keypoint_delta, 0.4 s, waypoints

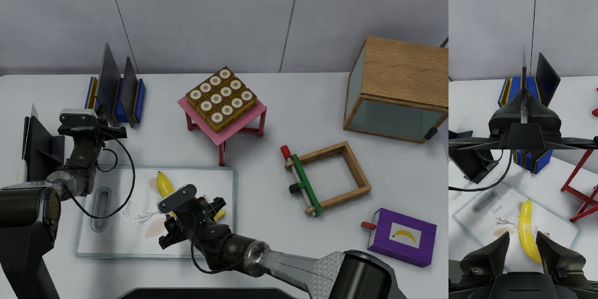R -108 913 264, -40 76 51, 80 1 60, 49. L -304 896 510, 5 31 95, 100 1 -5, 5. Camera 999, -1 91 41, 100 2 0

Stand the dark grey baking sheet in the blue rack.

R496502506495498498502498505 L500500500518501499481501501
